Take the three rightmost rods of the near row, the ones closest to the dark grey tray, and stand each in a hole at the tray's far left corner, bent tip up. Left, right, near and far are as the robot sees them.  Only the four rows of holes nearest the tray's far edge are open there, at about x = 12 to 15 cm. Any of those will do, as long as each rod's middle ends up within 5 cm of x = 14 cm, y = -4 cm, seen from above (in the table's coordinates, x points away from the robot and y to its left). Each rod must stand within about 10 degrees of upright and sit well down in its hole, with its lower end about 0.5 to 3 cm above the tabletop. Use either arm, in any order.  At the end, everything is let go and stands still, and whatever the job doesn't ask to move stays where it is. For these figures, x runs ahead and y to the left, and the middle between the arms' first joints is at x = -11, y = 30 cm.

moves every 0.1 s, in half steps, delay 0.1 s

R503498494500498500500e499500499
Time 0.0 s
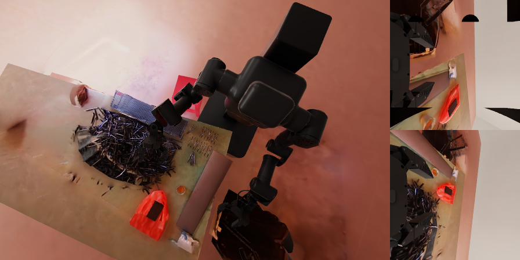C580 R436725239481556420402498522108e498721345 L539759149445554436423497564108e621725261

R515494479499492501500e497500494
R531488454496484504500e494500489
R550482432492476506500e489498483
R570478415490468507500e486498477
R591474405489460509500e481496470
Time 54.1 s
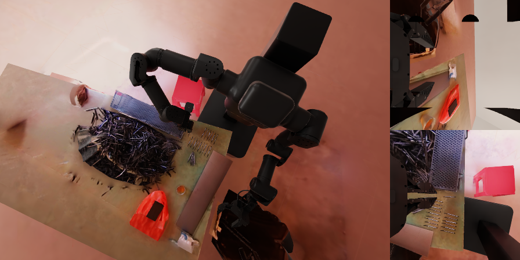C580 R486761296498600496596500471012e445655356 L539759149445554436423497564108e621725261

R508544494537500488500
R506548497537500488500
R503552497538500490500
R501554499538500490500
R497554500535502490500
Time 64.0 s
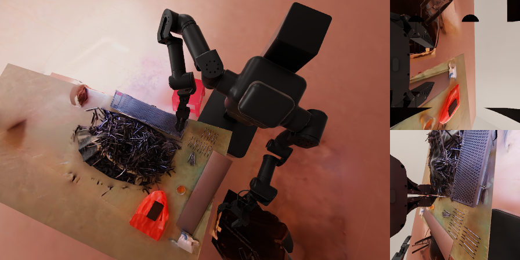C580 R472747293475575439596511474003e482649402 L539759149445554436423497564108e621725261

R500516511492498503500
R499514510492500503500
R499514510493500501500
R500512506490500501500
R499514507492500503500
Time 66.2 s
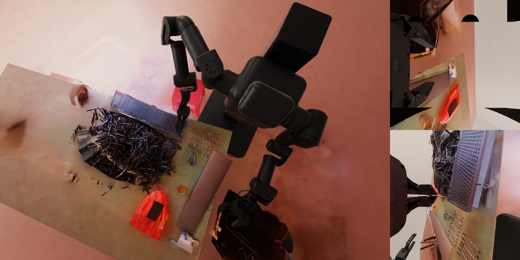C580 R471757294472563428596513474003e482653402 L539759149445554436423497564108e621725261

R499526501
R501532501
R501534501
R500534500
R499520499
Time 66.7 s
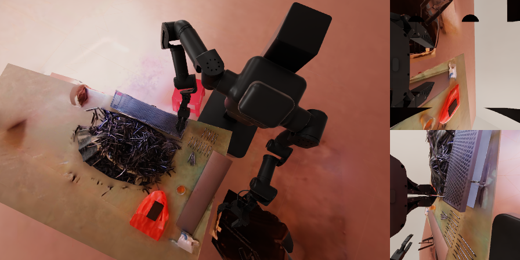C580 R471763295472563428596513474003e480657401 L539759149445554436423497564108e621725261

R500518500
R500520500
R499522501e490514490
R499512499e493508493
R500510500
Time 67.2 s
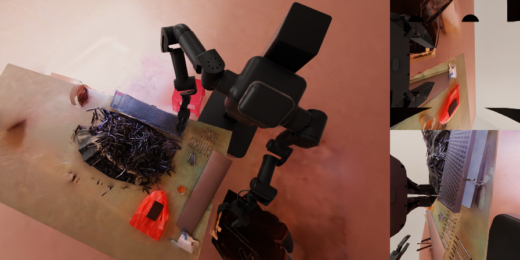C580 R471768295472563428596513474003e479662399 L539759149445554436423497564108e621725261

R500514500
R500516500
R500516500
R500512500
R500506500e516510507
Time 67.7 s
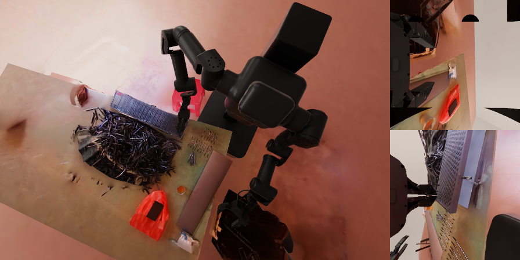C580 R471771295472563428596513474003e479664399 L539759149445554436423497564108e621725261

Re516506507
hold
hold
hold
hold
R500500500500500500514
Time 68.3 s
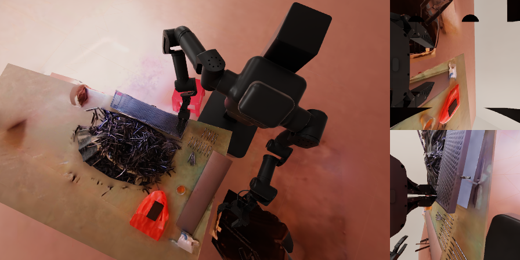C580 R471772295472563428596513474003e480665399 L539759149445554436423497564108e621725261

R500500500500500500509
R500500500500500500506
hold
hold
hold
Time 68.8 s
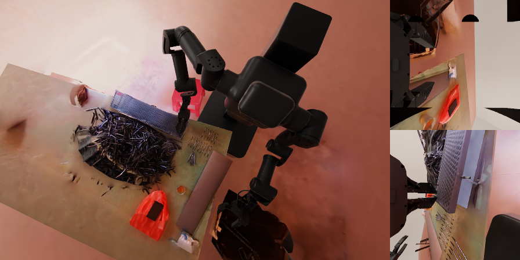C580 R471772295472563428596513474012e481664400 L539759149445554436423497564108e621725261

R504484507
R509468514
R517448534
R524434546
R529436554
R526442554
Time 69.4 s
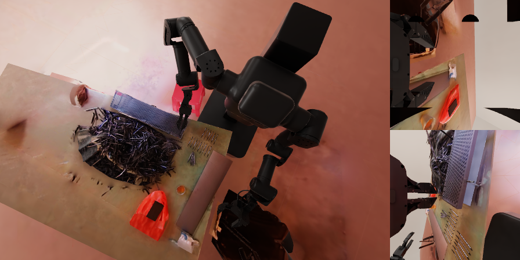C580 R475760300472562427596513474012e484653403 L539759149445554436423497564108e621725261

R514468534
R506492517e499480499
Re490496496
hold
hold
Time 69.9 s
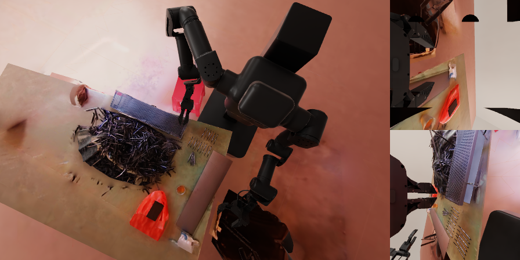C580 R478754305472563427596513474012e488643405 L539759149445554436423497564108e621725261

hold
hold
hold
hold
hold
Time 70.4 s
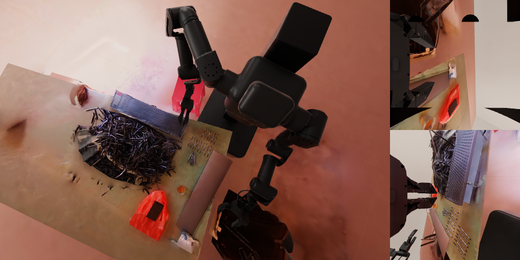C580 R477754306472563428596513474012e488643405 L539759149445554436423497564108e621725261

hold
hold
hold
hold
hold
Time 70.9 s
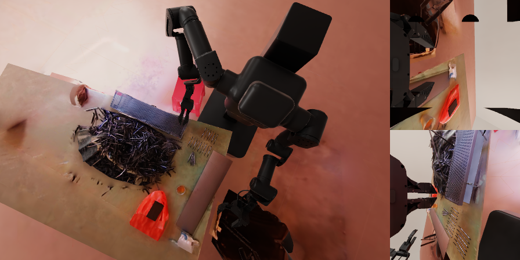C580 R477754306472563428596513474012e488643405 L539759149445554436423497564108e621725261

hold
hold
hold
hold
hold
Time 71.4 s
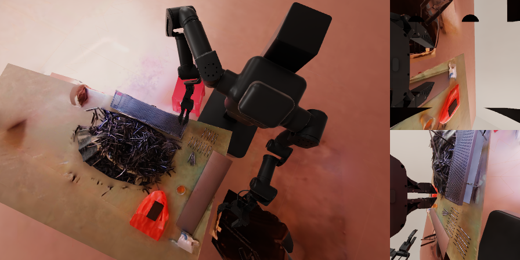C580 R477754306472563428596513474012e488643405 L539759149445554436423497564108e621725261

done
